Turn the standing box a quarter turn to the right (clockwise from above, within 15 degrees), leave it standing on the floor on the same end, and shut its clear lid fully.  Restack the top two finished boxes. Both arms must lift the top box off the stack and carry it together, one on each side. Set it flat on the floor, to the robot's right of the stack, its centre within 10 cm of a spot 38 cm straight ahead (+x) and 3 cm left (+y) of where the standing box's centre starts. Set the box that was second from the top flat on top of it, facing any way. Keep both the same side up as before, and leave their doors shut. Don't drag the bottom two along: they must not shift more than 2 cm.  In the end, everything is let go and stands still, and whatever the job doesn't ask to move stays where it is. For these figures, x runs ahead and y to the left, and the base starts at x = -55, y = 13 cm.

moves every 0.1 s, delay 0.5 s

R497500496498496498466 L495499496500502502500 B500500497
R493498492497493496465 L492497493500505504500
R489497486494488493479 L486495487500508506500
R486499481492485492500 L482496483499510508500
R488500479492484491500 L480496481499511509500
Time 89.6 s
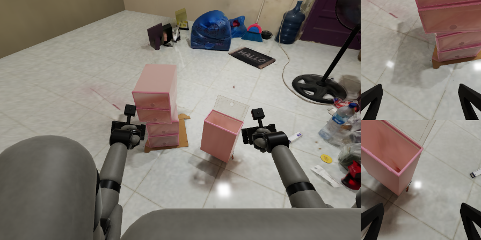C546 R585660383514567573597477502089e576607266 L441656384484564575598522502089e455606266

R489500479491484491500 L480495481499511509500
R488500479491484491500 L480494482499510509500
R487498481492484491500 L479494482499510509500
R489494484493484491500 L480495482500511509500
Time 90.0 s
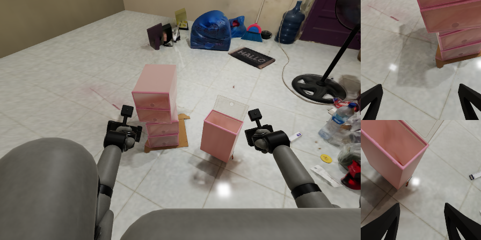C546 R582660379510570571595471515052e580606264 L437654381485563576596527496089e450606263

R489494484492484491500 L480495481499511509500
R489496482492484491500 L481496480499511509500
R489495483492484491500 L482495482499511509500
R489495483492484491500 L481496481499511509500
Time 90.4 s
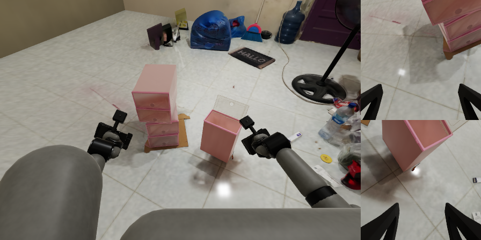C546 R577661371505577563586464537053e589602262 L430652375488563577591538484089e440603255

R489494484492484491500 L482496481499511509500
R489494484493484491500 L482496481498511509500
R489494484493484491500 L484497481498511509500
R488495484493484493500 L484497481498511509500
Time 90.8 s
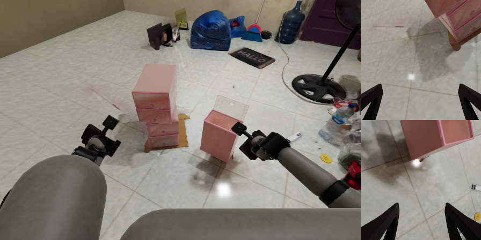C546 R571661362502585553568460561053e598594264 L420649367491562578581550470089e430597246

R488495485493483495500 L485498481498511508500
R489496485494482496500 L485498481498510508500
R488497485495481498500 L483499481498510508500
R487498484495481499500 L483501480498510508500
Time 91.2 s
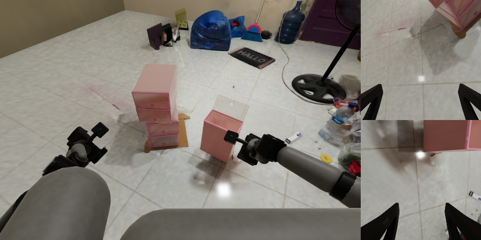C546 R566661354502590543546461580053e604584268 L411647360494561579569560459089e423591239

R487498483494481499500 L481502479497509508500
R487498483494480499500 L482502479497509508500
R487498484494480499500 L482501480498510508500e502499488
R488500483494481498500 L481501480498510508500e504502489
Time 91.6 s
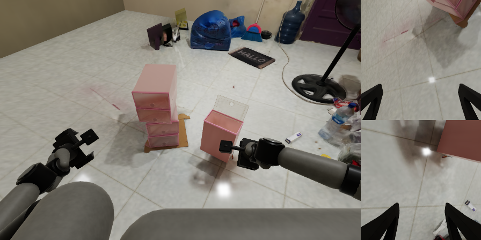C546 R561661347500594534523467592053e607576272 L404643354498561580555567450089e419585233

R487500482494481498500 L480499480498508507500
R488501481493481498500 L480500480498508507500
R489500482493481498500 L481501480498509508500
R489500483494481498500 L481499481498509508500e504504496
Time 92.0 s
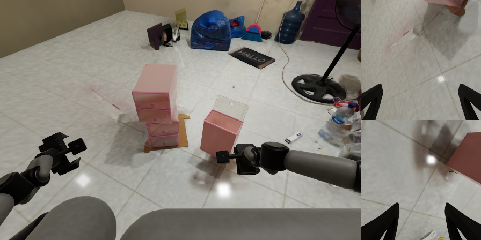C546 R556661340493597525496475597053e609569273 L396641347501561579538573443089e417582229

R488500482494482499500 L482496483499509508500e506507497
R492500488496489499500 L488497490500504504500
R492499491497490499500 L489499491499503503500
R490500489496488499500 L490498491499505504500
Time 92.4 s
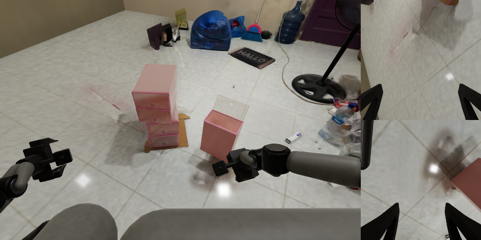C546 R551662333491598516473482595053e609565274 L390640341504562578524575439089e418582226

R490500488496488499500 L486497489499504505500e504507502
R492500491497492500500 L492498493500504503500e507510502
R494499494497493500500 L493498495501502502500
R495500493497493499500 L493499495500502502500
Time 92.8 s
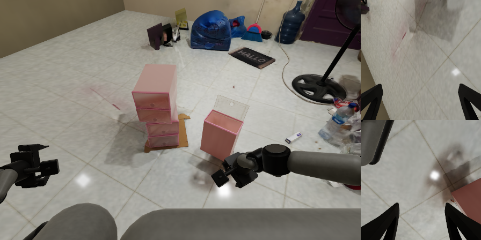C546 R547662327491599506451490587053e609563276 L383639334506565576508576435089e419582225

R494499493498493499500 L494499495500502502500
R493500492498493500500 L493498495500502502500e503505503
R495500495498496500500 L496497497e505507503
R496499495498496500500 L496496499501501501500
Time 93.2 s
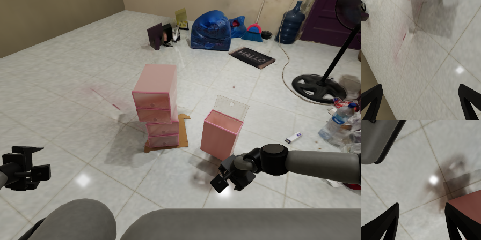C546 R545662324491600501441494581053e608563277 L380638332507565575499576434089e419583226

R496499494498495500500 L496501496
R497499496499496500500 L496501496
R498500497 L498499499
R498499498
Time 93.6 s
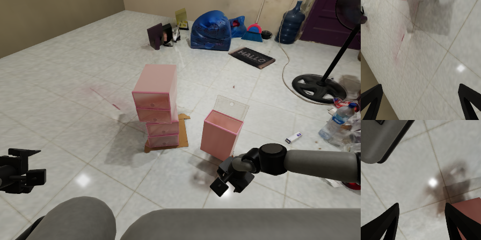C546 R543663321492600497435497576053e608562278 L377638329508566575494575434089e420584226

R497499498
R498499498
R498500497
R498499498
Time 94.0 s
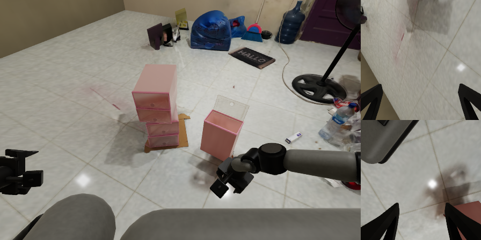C546 R543663320492600496432497573053e608562278 L376638328508567574494574434089e420585227

R498499497
R498499497
R498499497
R498499498
R497499498
R498499498
R498499498
R498500498
R499500499
R498499498
R498499498
R498499498
R498500498
R498499499
R498499498
R498499498
R498499499
R499500498
R498499498 B505498500
R498499498 B509496500
R498499499 B514494501
B517492501
R498499499 B518491500
R498499499 B518491500
R498499499 B517491501
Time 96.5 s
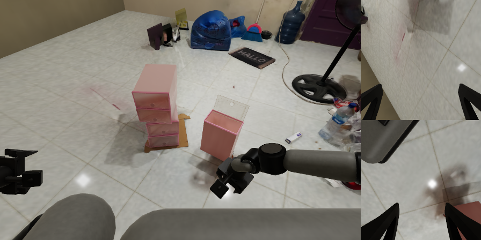C546 R543663320492600496432497573053e608562279 L376638328508566574494575434089e420585227

B517492501
B517492500
B517492500
B517491501
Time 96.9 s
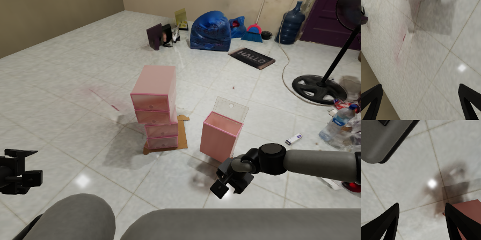C546 R542660320492600496432498574053e607559277 L376635329508566574493575434089e419582228

B517491501
B517491500
B518491500
B518491501
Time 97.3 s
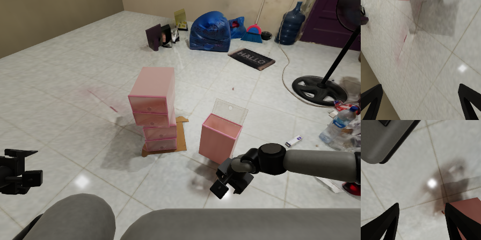C546 R545663318492600496432498573053e609563276 L378638328508566574493575434089e421585226

B518491501
B518491500
B517492500
B517492501
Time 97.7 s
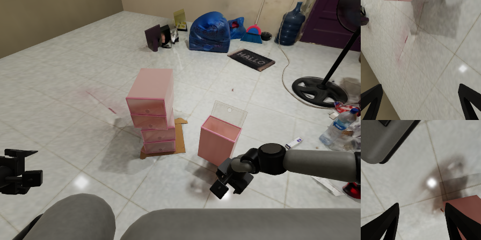C547 R542661319492600495432498573053e607560277 L375636328508566574493575434089e419583226

B517492501
B517491500
B517491500
B517491501
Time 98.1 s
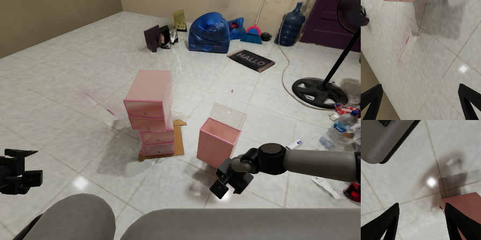C546 R539661319492600495432498573053e604560277 L373636328508566574493575434089e417583227

B517491501
B517491501
B518492501
B518492500
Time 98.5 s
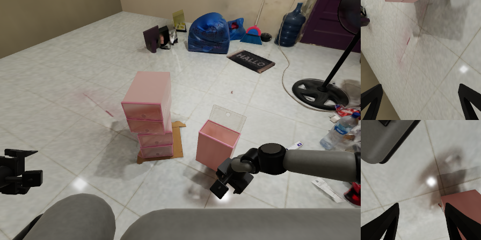C546 R545657319492600495432498573053e610556277 L379632328508566574493575434089e423579227

B518492500
B517491501
B517491501
B517491501
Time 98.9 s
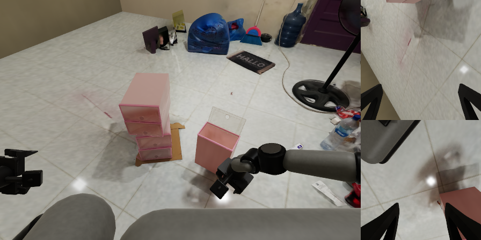C546 R543661321492600496432498574053e608560278 L377635331509566574493575434089e420582229

B517491501
B518491500
B518491500
B518492501
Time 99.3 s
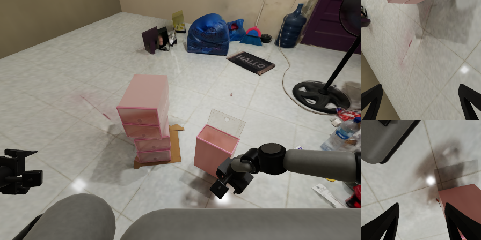C546 R538662323492600495432498573053e603562281 L371637333508566574493575434089e415584231

B517492501
B517492501
B517491500
B517491501
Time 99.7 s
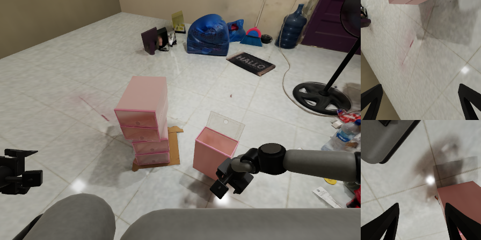C547 R543661318492600496432498573053e608561276 L377636328508566574493575434089e420583226

B517491501
B517491501
B517491500
B518491500
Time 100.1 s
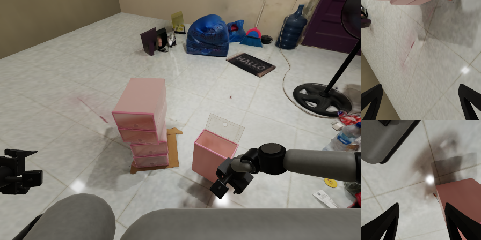C546 R540658319492600495431498573053e605558277 L373633327508566574493575434089e417580226

B518492501
B518492501
B517492501
B517491501
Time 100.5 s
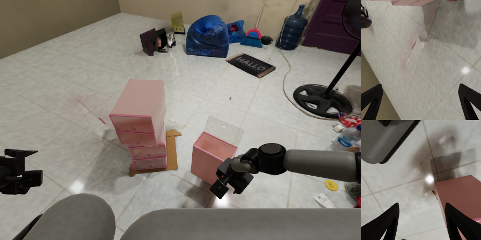C546 R542661320492600495432498573053e607560278 L376636329508566574493575434089e420583228

B517491501
B517491500
B518491500
B518491501
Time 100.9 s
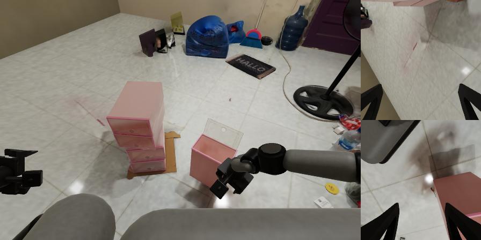C546 R540656318492600495432498573053e605555276 L373631328508566574493575434089e417578226

B518491501
B517491500
B517492501
B517492501
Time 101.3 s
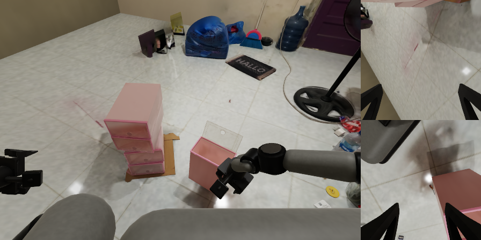C546 R544659320492600495431498573053e609558278 L378634329508566574493575434089e422581227

B517492500
B517491501
B517491501
B517491501
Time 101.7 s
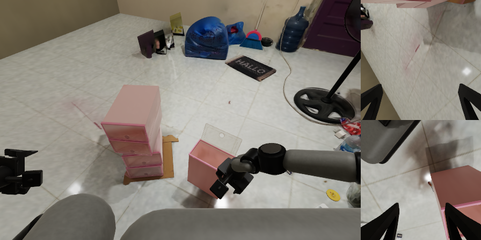C545 R544658321492600495431498573053e609558280 L377633329508566574494575434089e421580228

B518491501
B518491501
B518491500
B517492500
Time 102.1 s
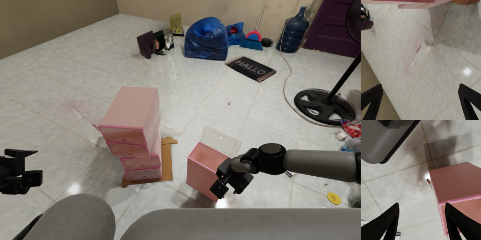C546 R543659321492600495432498573053e608559279 L377634330508566574493575434089e421581229

B517492501
B517492501
B517491501
B517491500
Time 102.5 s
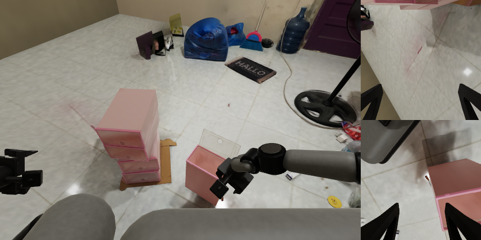C547 R544657324492600495431498572053e610557283 L378632330507566575494575434089e423579230

B517491500
B517491501
B518491501
B518491500
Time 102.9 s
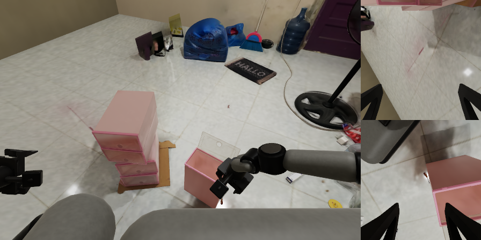C546 R545662320492600495432498573053e610562278 L379637329508566574493575434089e423584228

B518492500
B517492501
B517492501
B517491501
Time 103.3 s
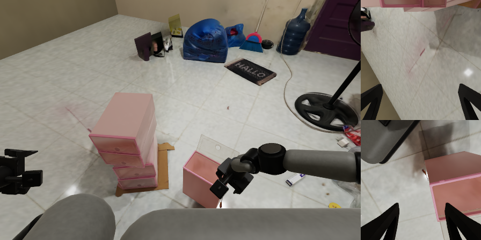C546 R544658321492600495432498573053e609558279 L378633329508566574493575434089e422580228

B517491501
B517491501
B517491500
B517491500
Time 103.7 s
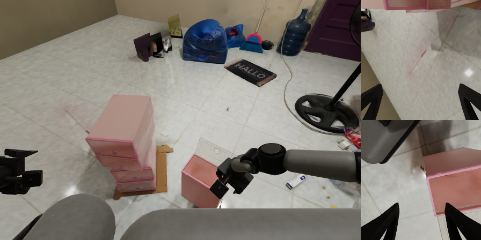C546 R541659321492600495431498573053e606559279 L375634329508566574494575434089e419581228

B518491501
B518492501
B518492500
B517492500
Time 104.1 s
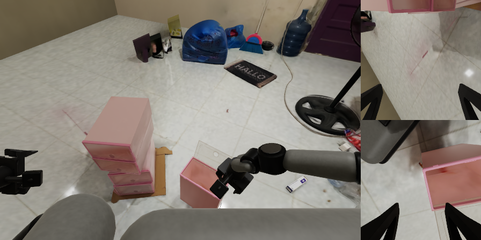C546 R542663320492600495431498573053e607562278 L375638328508566574494575434089e419585227

B517491501
B512493501
B508495500
B504497500
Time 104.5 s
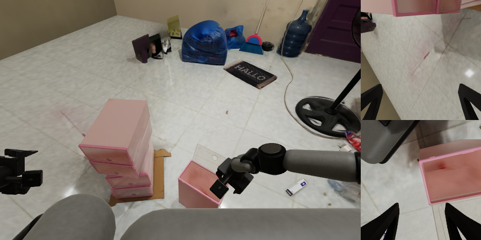C546 R544661319492600495432498573053e609561277 L378636329508566574493575434089e421583227

hold
hold
hold
R500511500500497500500
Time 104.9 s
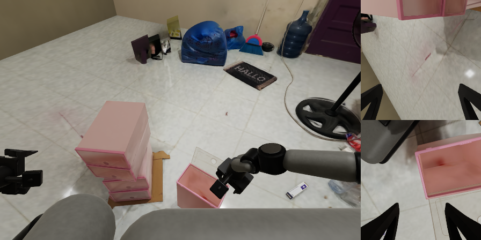C546 R540661318492600495432498573053e605560276 L374636327508566574493575434089e418583226

R500521500500494499500
R500532500499491499500
R497536499499490501500
R496531500500492502500
R496530501501493502500
R496532501501493501500
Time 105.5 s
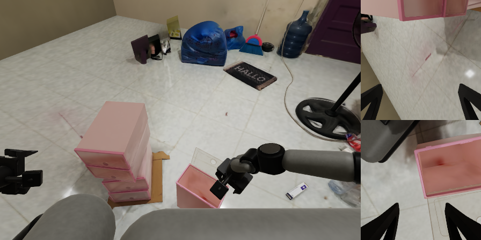C546 R540662318492600495430498571053e605561276 L374636327508566574493575434089e418583226

R496525499500496501500
R494520498
R495518502
R497518502
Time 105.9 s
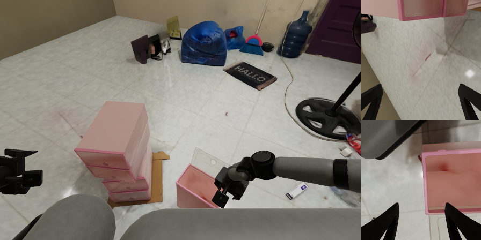C546 R541676317495600493420500560053e600569278 L374636327508566574493575434089e418583226

R497512498
R497510499
R497509501
R498509501
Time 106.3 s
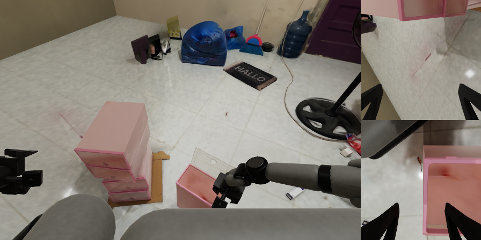C546 R541686318495600493417500556053e595575279 L374636327508566574493575434089e418583226

R497509499
R497508500
R497508500
R498508500
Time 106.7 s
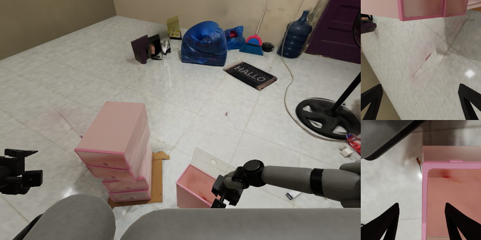C546 R541691318495600493417500556053e592578279 L374636327508566574493575434089e418583226

R498506500
R498503500
R498500501
R498500501
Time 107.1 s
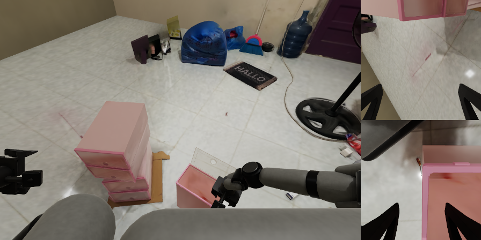C546 R541695317495600493417500556053e590580279 L374636327508566574493575434089e418583226

R498500501
hold
R498500501
R498500501
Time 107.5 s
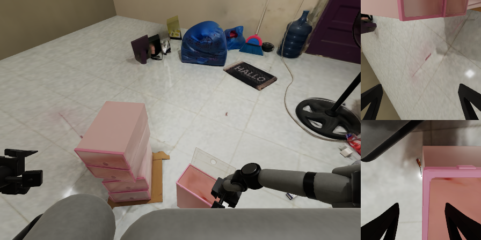C546 R541696317495600493417500556053e589581279 L374636327508566574493575434089e418583226

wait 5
R500500500500500500460
R500500500500500500460
R500500500500500500462
R500500500500500500483
hold
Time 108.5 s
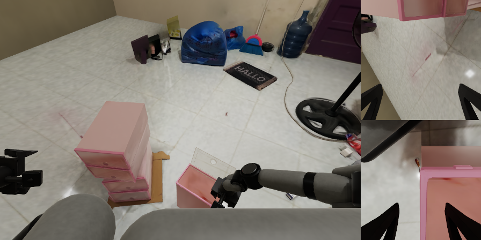C546 R540696318494600493417499556053e589582279 L374636327508566574493575434089e418583226

hold
hold
R497492502500501500497
R493483503500502500497
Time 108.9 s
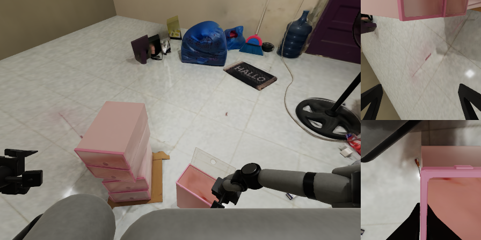C546 R540696318494600493417499556005e589581279 L374636327508566574493575434089e418583226

R491483498500507500497
R495488497500511499497
R497496489499515498497
R495500484498518498497
R489502481498518499497
R487501482498518500497
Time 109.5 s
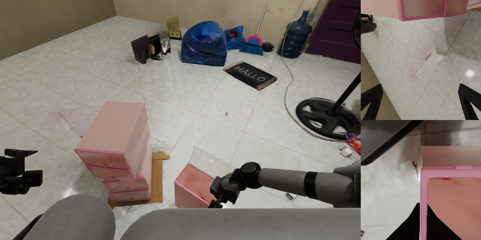C546 R538694317493599493418498557005e590581279 L374636327508566574493575434089e418583226

R487500485498519500497
R486500488499519500497
R484500489499518500497
R480498493500518501496
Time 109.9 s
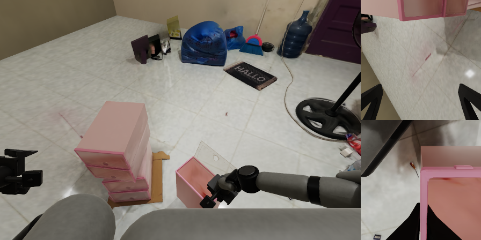C546 R534690317492600497434497575005e592582276 L374636327508566574493575434089e418583226

R479497497501519501497
R480498498500519501497
R481498498500519501497
R480498499501519501496
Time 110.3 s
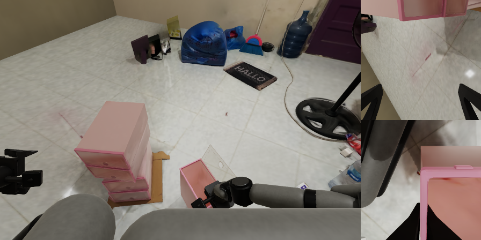C546 R530692311493600497456500590005e591587271 L374636327508566574493575434089e418583226

R479498499500519501497
R479498500500519501496
R479498502500519501496
R481499503500519501496
